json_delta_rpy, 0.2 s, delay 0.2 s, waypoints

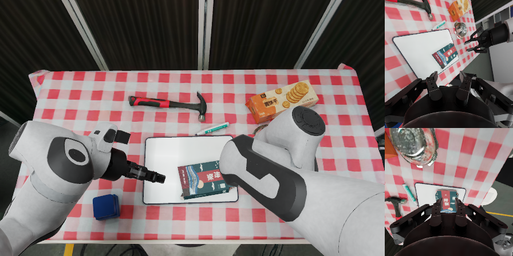R 399 -151 110, -3 24 -97, -99 -15 -1, 35. L 367 93 172, -5 -66 -75, -36 -69 63, 61. Camera 194 -18 897, 39 1 -92, -1 -100 -1

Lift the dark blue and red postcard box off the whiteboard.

{"right": {"position": {"x": 10.1, "y": 10.0, "z": -37.6}, "rotation": {"roll": 0.8, "pitch": 0.8, "yaw": 1.1}}, "left": {"position": {"x": 12.8, "y": -62.1, "z": -101.1}, "rotation": {"roll": -8.2, "pitch": 14.6, "yaw": 25.1}, "grip": 0.66}}
